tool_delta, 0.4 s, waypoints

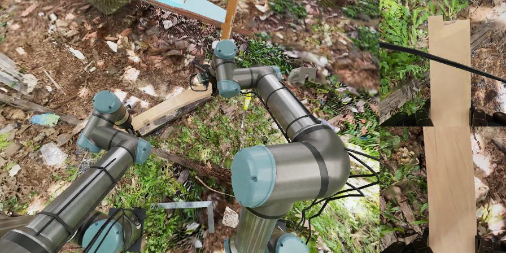R 109 837 516, -6 99 9, -35 -11 93, 59. L -279 835 307, -6 99 9, -55 -11 83, 51. Camera 975, 0 94 35, 100 0 0

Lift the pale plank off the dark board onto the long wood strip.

R654429486504498515460 L656525490503499516459
